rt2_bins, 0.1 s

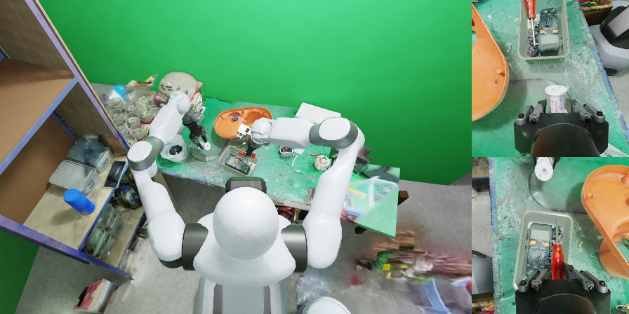R 547 -20 115, 22 20 -96, 92 -38 13, 23. L 611 202 97, -15 -28 -95, -88 48 0, 39. Camera -199 14 1310, 52 1 -85, 1 -100 -1

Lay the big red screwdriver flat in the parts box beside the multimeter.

0 128 128 128 128 128 128 255 128 128 128 128 128 128 255
